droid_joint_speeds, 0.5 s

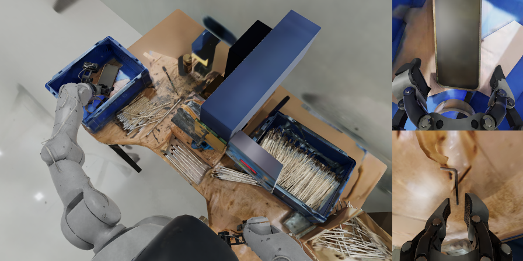R joints 28 -70 -58 -112 -52 -33 20, 299 -135 20, -5 3 -100, 61 79 0, 22. L joints 72 -26 -80 -32 20 -20 -30, 336 820 36, 54 32 -78, 52 -85 0, 101. Camera 180 28 1205, 25 23 -94, 69 -72 0

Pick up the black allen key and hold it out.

[-0.03, -0.01, 0.00, 0.02, 0.00, 0.02, 0.01, 1.00, 1.07, 0.35, -0.64, -0.67, -0.52, 0.29, -0.06, 0.16]
